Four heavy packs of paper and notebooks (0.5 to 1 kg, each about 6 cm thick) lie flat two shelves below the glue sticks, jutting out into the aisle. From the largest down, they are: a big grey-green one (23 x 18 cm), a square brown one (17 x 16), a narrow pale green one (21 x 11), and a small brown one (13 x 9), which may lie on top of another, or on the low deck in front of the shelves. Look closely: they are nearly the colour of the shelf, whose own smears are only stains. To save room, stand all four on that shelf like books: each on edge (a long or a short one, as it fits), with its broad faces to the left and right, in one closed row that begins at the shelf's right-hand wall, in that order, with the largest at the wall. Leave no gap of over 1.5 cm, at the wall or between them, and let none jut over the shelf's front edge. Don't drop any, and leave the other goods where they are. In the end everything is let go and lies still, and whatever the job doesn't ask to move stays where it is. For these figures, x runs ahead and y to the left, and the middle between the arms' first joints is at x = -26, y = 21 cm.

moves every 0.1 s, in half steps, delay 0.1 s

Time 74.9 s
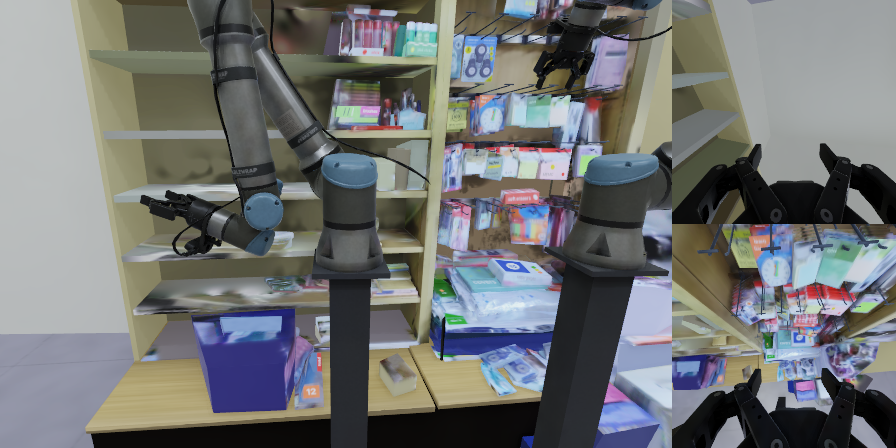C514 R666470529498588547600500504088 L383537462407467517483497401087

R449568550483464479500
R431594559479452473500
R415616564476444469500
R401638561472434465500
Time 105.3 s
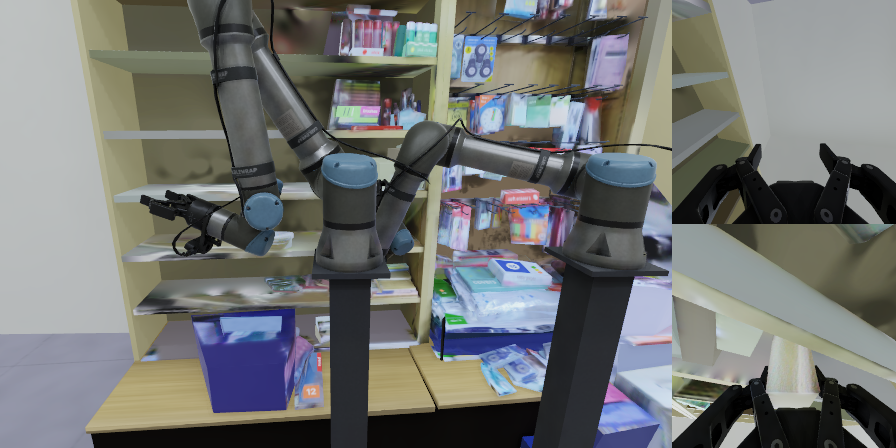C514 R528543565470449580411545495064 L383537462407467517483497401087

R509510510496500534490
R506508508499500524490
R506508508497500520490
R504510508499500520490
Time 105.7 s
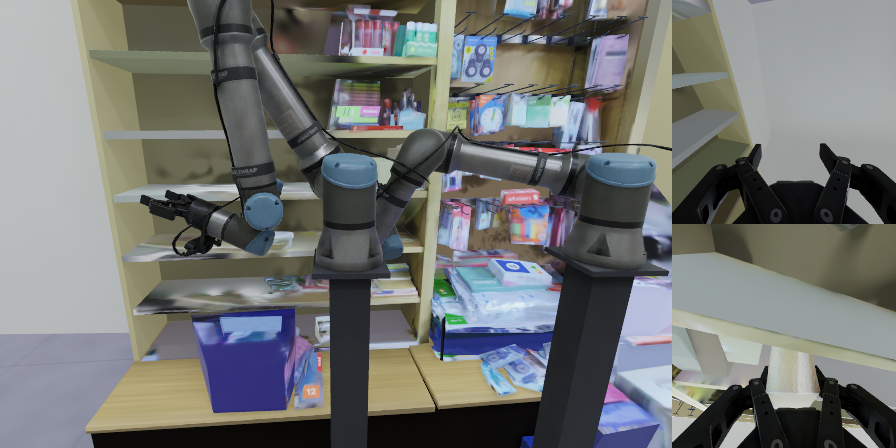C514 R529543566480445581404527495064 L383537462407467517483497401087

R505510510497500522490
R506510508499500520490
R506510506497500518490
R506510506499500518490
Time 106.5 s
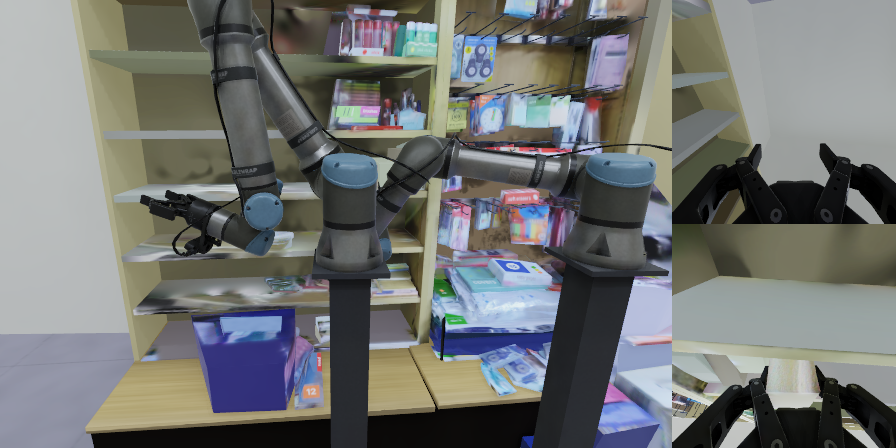C514 R531545569493443582400505495064 L383537462407467517483497401087

R506508502500500508490
R506508504500502508490
R504508502
R504506502
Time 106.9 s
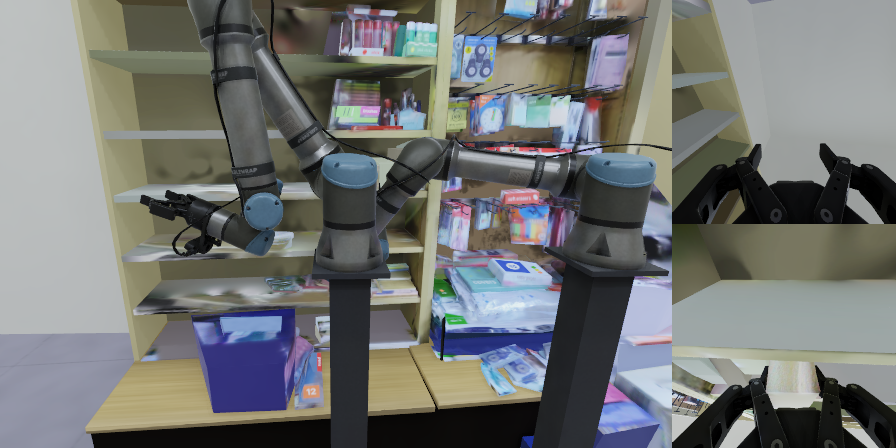C514 R532545569497442582400499495064 L383537462407467517483497401087

R506506502
R506506502
R506506502502500500490
R506506502
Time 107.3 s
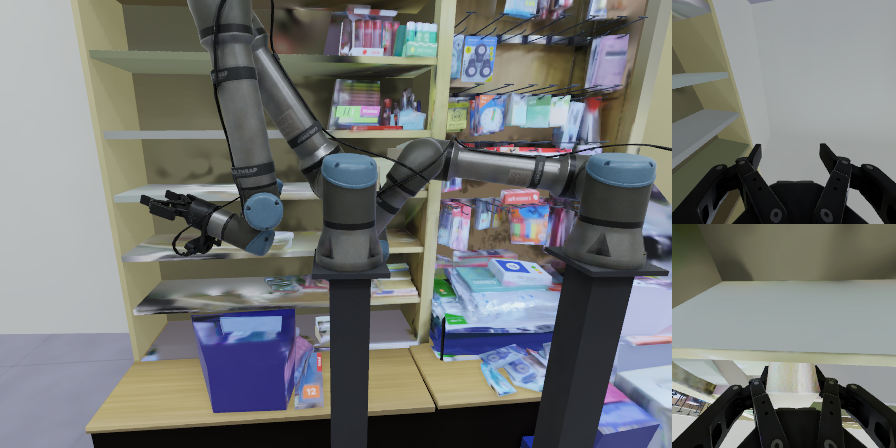C514 R532546569497442582400499495064 L383537462407467517483497401087

R506506504
R504504502
R502504502
R502504500
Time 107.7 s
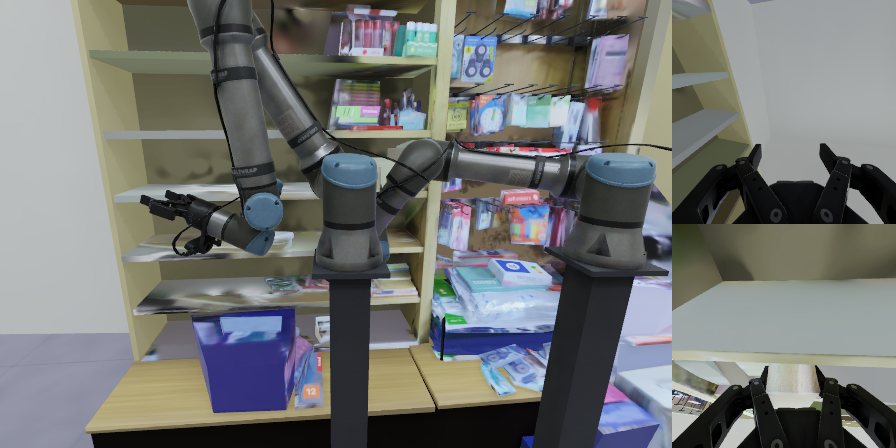C514 R533546570497442581400498495064 L383537462407467517483497401087

hold
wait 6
R500500500502500500524
R500500500502500500524
R500500500500500500524
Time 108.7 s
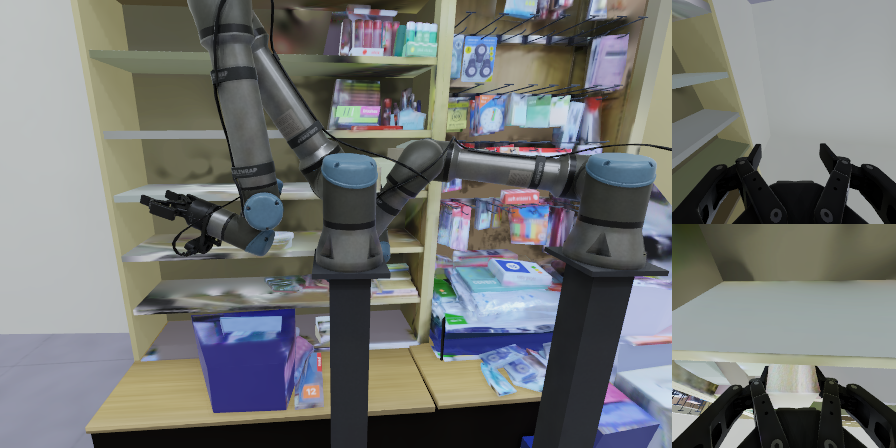C514 R533547570497441581400499495067 L383537462407467517483497401087

R500500500498500500519
R500500500500500500505
hold
hold
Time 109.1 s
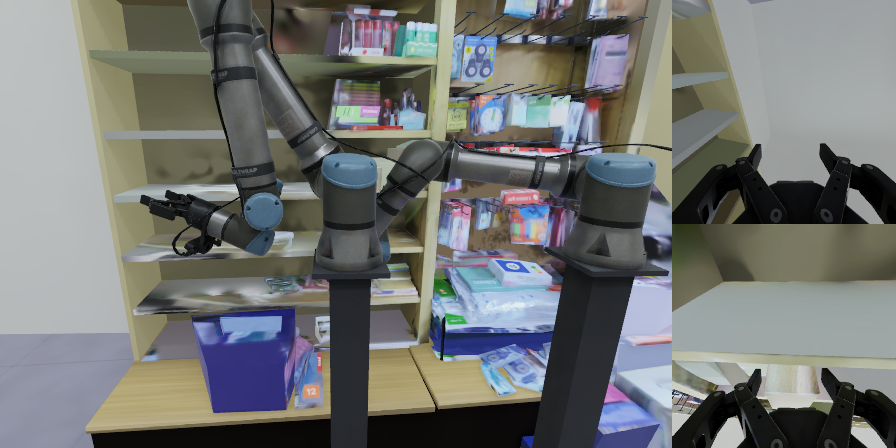C514 R533547570497441581400499495088 L383537462407467517483497401087

hold
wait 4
R501500488
R501500476
R502500466
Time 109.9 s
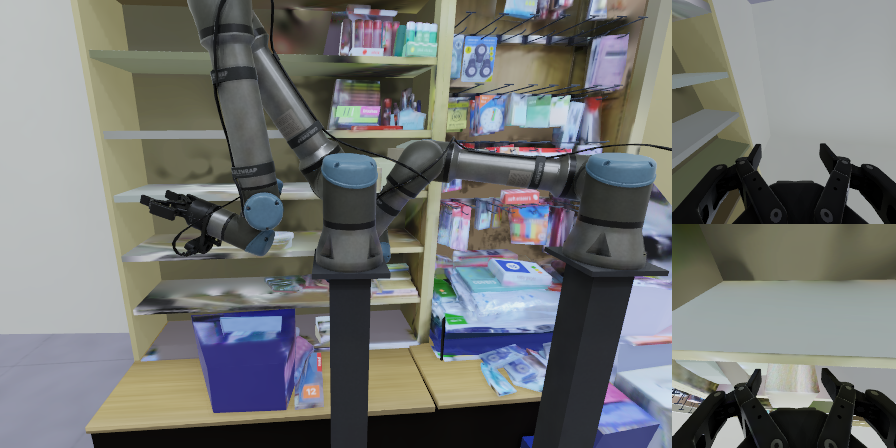C514 R534547569497441581400499495088 L383537462407467517483497401087

R502496466
R502496468
R500494466
R500496466
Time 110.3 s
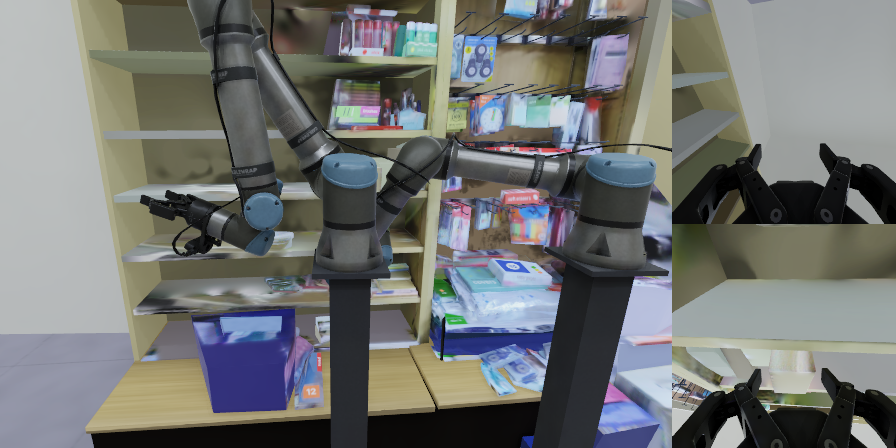C514 R534547563497441581400499495088 L383537462407467517483497401087

R499496472
R501496482
R499494490
R501486488500500502460
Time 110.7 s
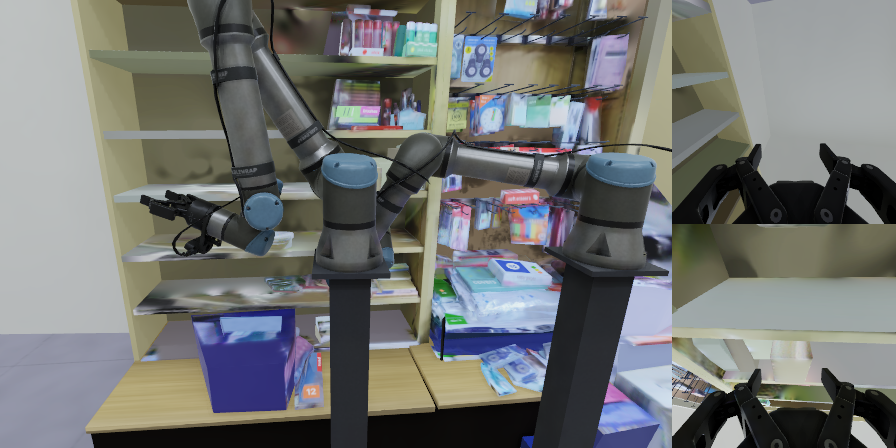C514 R535547558497441581400499495088 L383537462407467517483497401087

R501478484500500502460
R501470488500500500460
R498470494500498500460
R498480502500498500470
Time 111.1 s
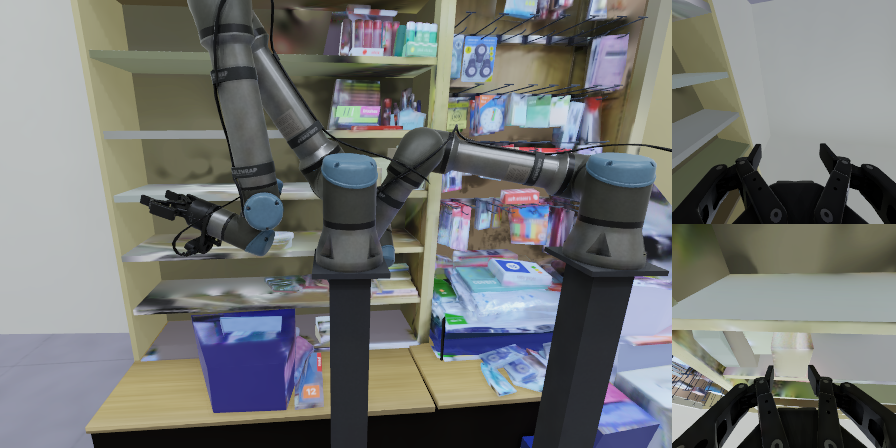C514 R535544556497441581400499496051 L383537462407467517483497401087

R498488506500500502476
R497494518500500500490
R497496526
R496500532
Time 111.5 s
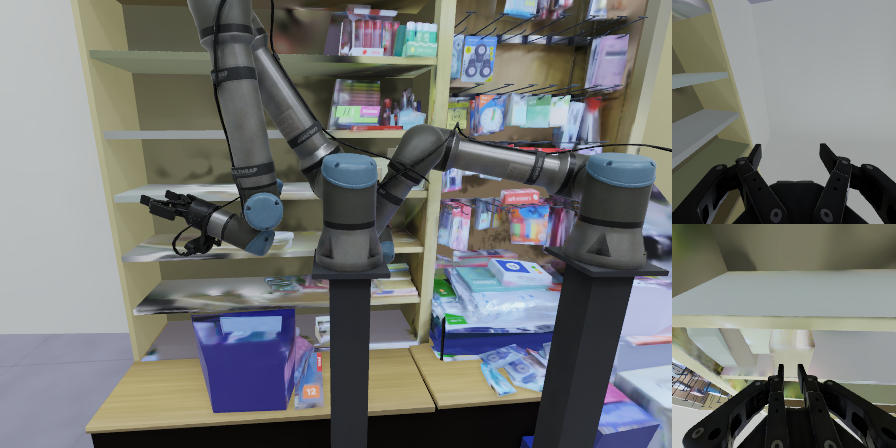C514 R535542558497441581400499495024 L383537462407467517483497401087

R494500532
R496498534
R496498534
R496498534
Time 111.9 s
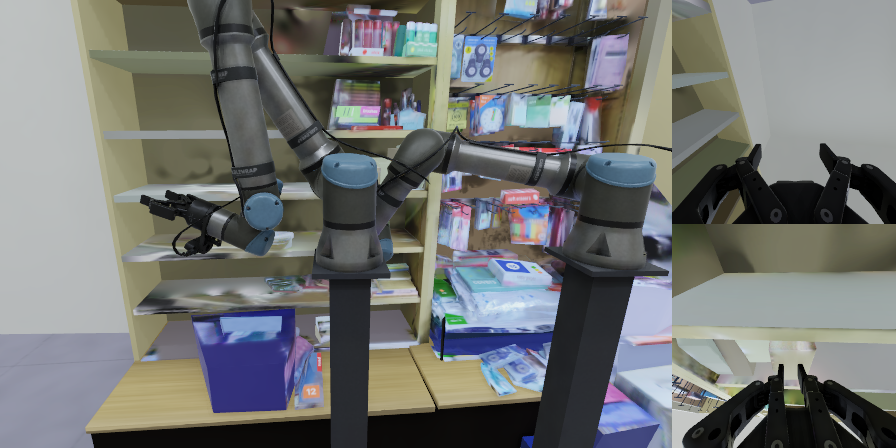C514 R534542564496441581400499495024 L383537462407467517483497401087

R497500524
R497498524
R497498524
R494498532
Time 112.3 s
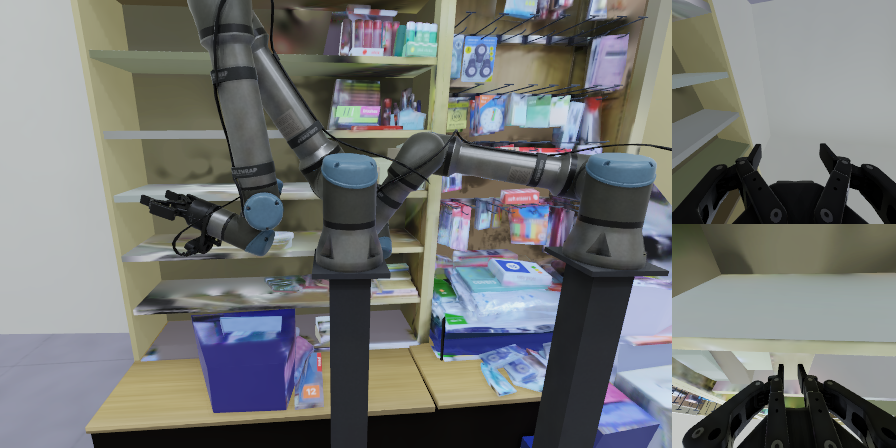C514 R534542569496441581400499495024 L383537462407467517483497401087

R497500520
R498500508
R501498488
R501498476
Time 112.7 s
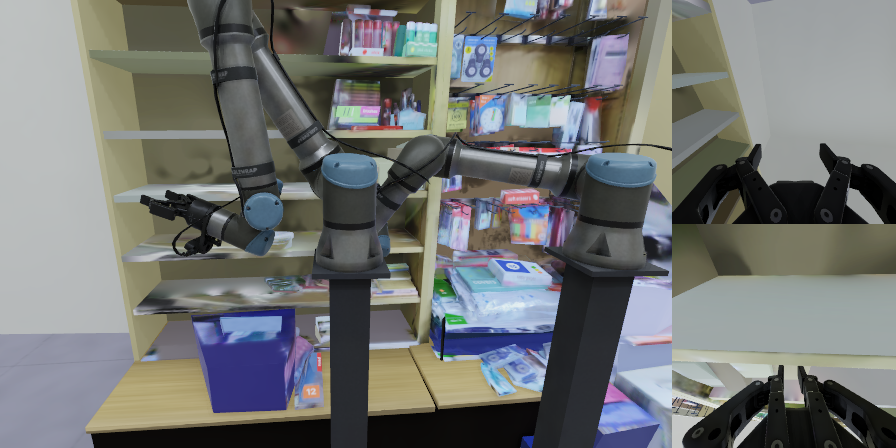C514 R533542572496441581400499495024 L383537462407467517483497401087

R502496466
R502494466
R502494470
R503492472500500502540
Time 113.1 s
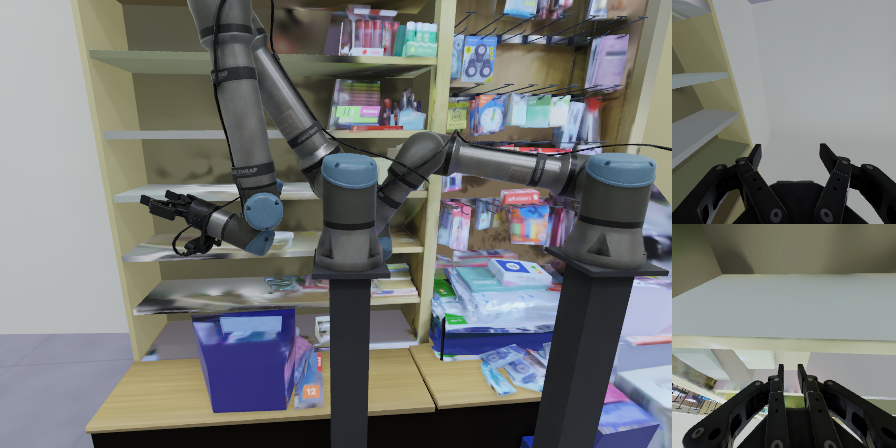C514 R534542567496441581400500495024 L383537462407467517483497401087

R503490476500500502540
R505488476500500500540
R503490478500500500540
R503490480500500500537
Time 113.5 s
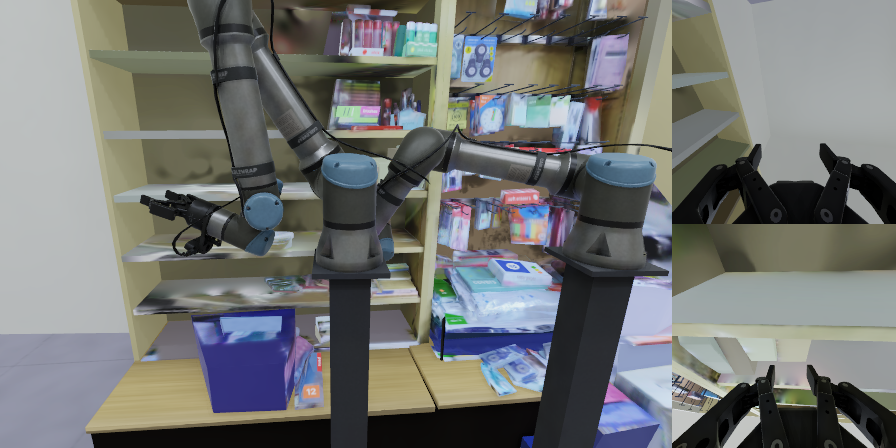C514 R535541563496442581400499495058 L383537462407467517483497401087

R503490482500500502524
R503490484502500500512
R503492486
R505486486
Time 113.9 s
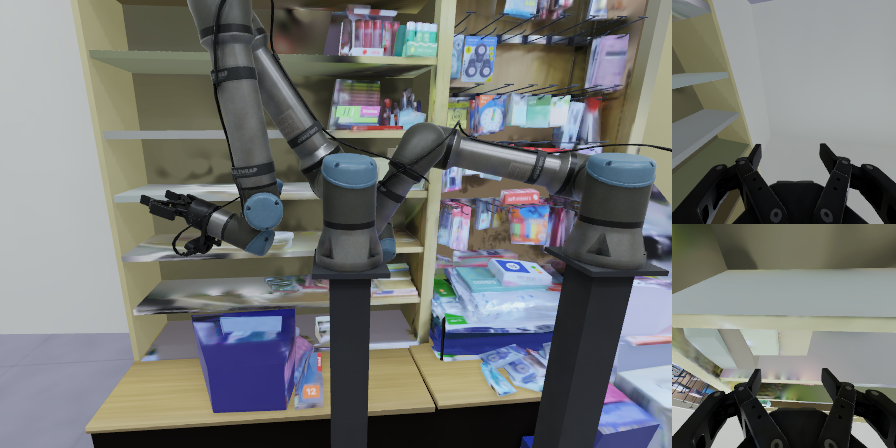C514 R536541560497441581400499495088 L383537462407467517483497401087

R509478484
R511470483
R511472483
R507482488
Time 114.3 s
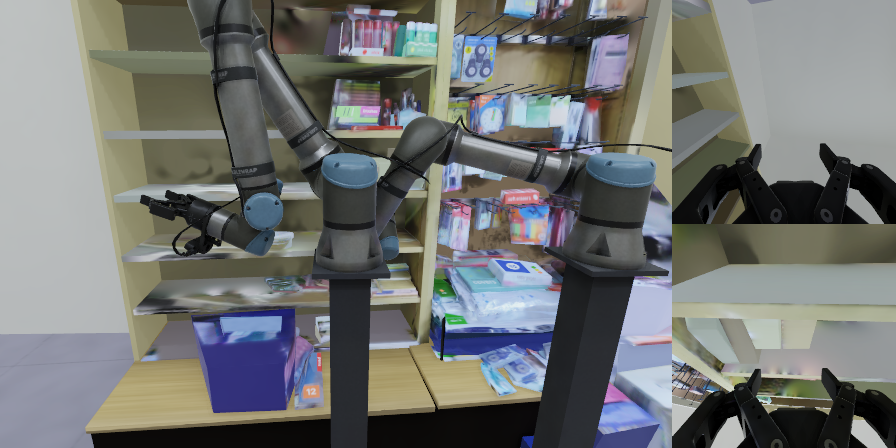C514 R538537557496441581400500495088 L383537462407467517483497401087

R502492494
hold
hold
hold
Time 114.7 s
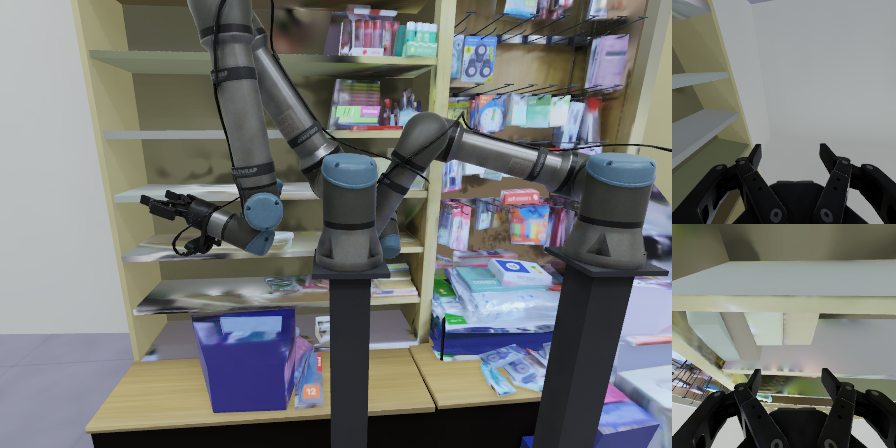C514 R539536556496441581400500495088 L383537462407467517483497401087

hold
hold
hold
hold
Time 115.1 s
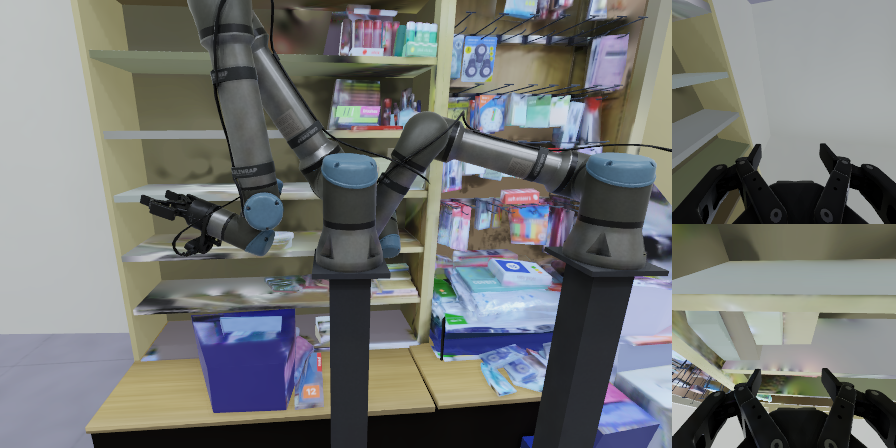C514 R539536556497441581400500495088 L383537462407467517483497401087

hold
hold
hold
hold
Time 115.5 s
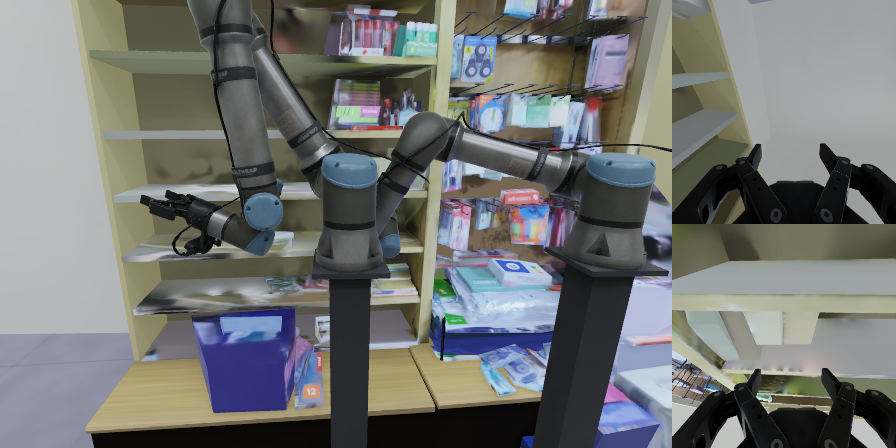C514 R539536556497441581400499495088 L383537462407467517483497401087

hold
hold
hold
hold
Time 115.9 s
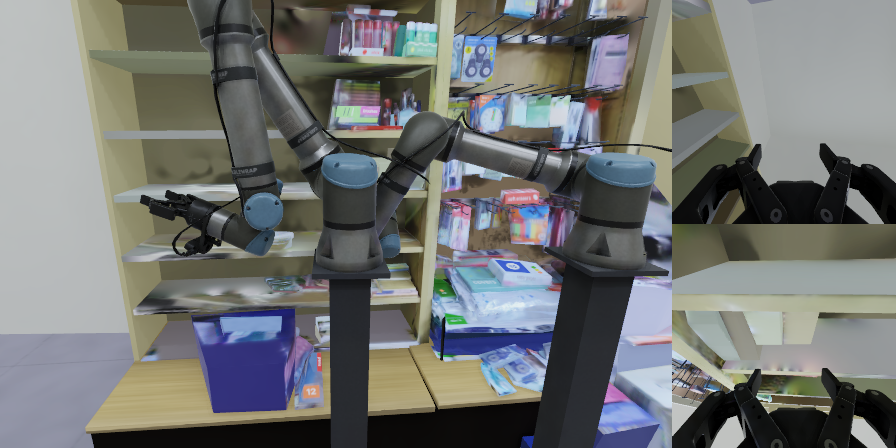C514 R539536556497441581400499495088 L383537462407467517483497401087

done
